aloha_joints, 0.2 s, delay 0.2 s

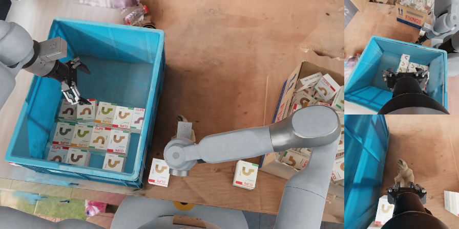R joints -154 -76 95 114 155 17 73, 376 25 52, 34 -1 -94, 0 -100 1, 38. L joints 86 38 -42 -90 -63 13 71, 453 326 312, 8 -38 -92, -98 -21 0, 102. Camera 82 34 1177, 34 4 -94, 11 -99 0
[1.492, 0.669, -0.732, -1.568, -1.108, 0.228, 1.244, 1.00, -2.690, -1.325, 1.665, 1.990, 2.708, 0.297, 1.277, 0.37]

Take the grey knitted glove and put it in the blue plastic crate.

[1.512, 0.687, -0.751, -1.570, -1.130, 0.233, 1.235, 1.00, -2.660, -1.290, 1.671, 2.008, 2.708, 0.224, 1.259, 0.00]
